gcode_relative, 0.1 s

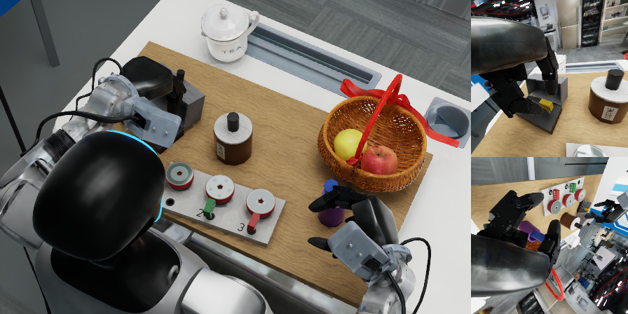R 248 -163 194, -12 80 -59, 84 40 36, 38, tips 11 62 136, 7 107 128, -39 46 65. L 348 171 143, 6 -7 -100, -94 34 -8, 25, tips 0 -66 123, 4 -102 124, -41 -44 58. Camera -313 -317 1216, 50 26 -83, 46 -89 0

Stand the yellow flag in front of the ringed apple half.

T1 G91 G1 X0.0 Y0.0 Z0.0 A0.0 B0.0 C0.0 S43.9
T2 G91 G1 X-0.5 Y-1.4 Z0.0 A0.0 B-0.1 C-0.4 S31.7
